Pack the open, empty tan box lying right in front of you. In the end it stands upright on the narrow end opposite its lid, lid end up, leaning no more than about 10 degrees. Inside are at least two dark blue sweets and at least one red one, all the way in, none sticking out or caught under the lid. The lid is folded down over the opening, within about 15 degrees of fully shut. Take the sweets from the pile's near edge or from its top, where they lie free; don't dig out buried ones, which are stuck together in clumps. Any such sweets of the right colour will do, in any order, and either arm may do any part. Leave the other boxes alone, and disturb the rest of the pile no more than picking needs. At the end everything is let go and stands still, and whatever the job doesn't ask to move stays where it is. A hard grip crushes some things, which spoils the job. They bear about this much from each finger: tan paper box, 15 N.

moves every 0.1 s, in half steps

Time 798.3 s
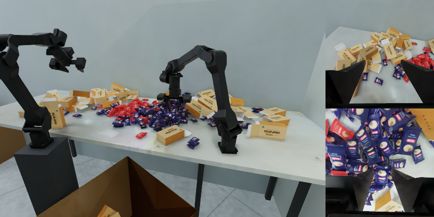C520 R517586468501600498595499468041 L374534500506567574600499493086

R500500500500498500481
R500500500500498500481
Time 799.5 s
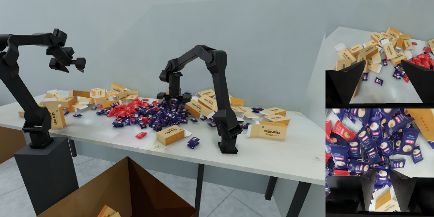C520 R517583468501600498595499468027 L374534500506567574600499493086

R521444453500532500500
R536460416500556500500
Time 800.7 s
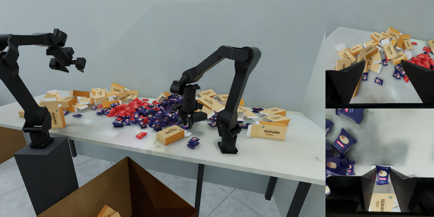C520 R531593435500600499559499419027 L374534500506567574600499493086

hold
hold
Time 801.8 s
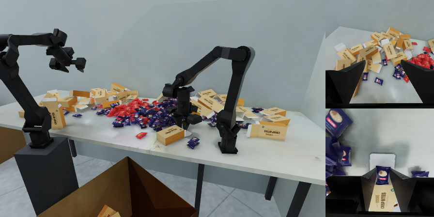C520 R524595430501600498560497420027 L374534500506567574600499493086

R495500497
hold
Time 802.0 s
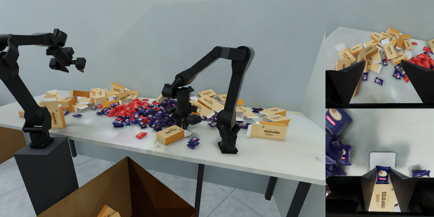C520 R524595430501600498559497420027 L374534500506567574600499493086

hold
hold
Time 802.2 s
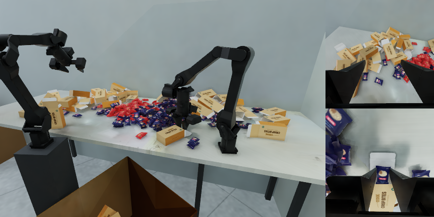C520 R524595430501600498559497420027 L374534500506567574600499493086

R500500500502500499514
R500500500502500499511
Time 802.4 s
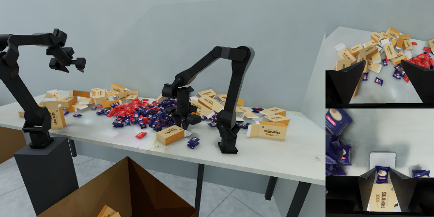C520 R524595430502600498560497420036 L374534500506567574600499493086

R504476501500498500505
R505450505
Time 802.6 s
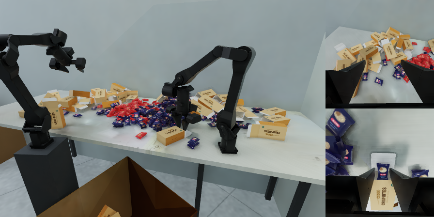C520 R524592431501600499560498420036 L374534500506567574600499493086

R494442518500468500500
R481450530500438500500
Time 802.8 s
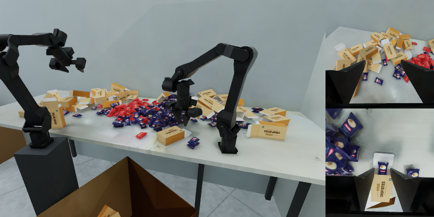C520 R523587432502600498570497428037 L374534500506567574600499493086

R473462538500414500500
R471470541500410500500
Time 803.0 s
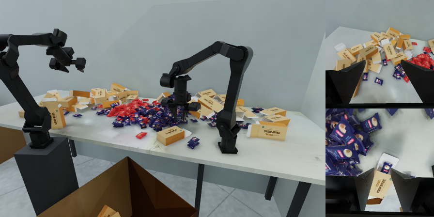C520 R521583436502600498588498453037 L374534500506567574600499493086

R470472541502408499500
R467472540500408500500
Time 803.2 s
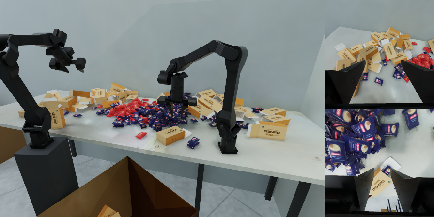C520 R517580441501600498599498483037 L374534500506567574600499493086

R467470540500408500500
R470470541500408500500
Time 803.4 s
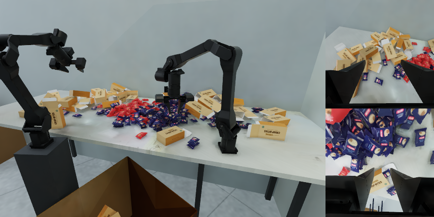C520 R514578445501600498599499515037 L374534500506567574600499493086

R470472541502408499500
R468474542500408500500
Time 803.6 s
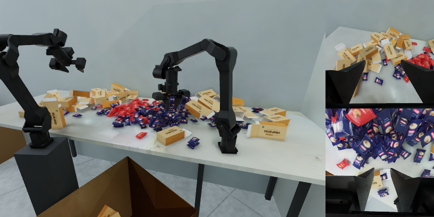C520 R511575449501600498589500545037 L374534500506567574600499493086

R469476539500410500500
R470478537500414500500
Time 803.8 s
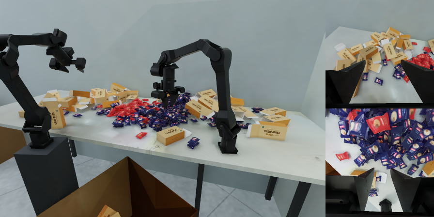C520 R508573453501600498571500570037 L374534500506567574600499493086

R477484529500432500500
R483488523502448499500
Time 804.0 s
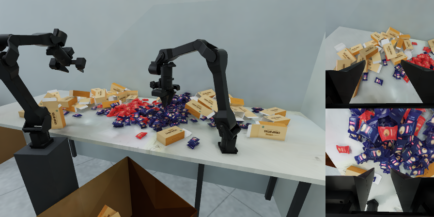C520 R506571455501600498554501584037 L374534500506567574600499493086

R491494513500474500500
R495498505500490500500
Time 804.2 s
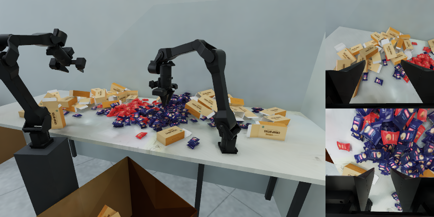C520 R505571457501600498546501589037 L374534500506567574600499493086

hold
hold
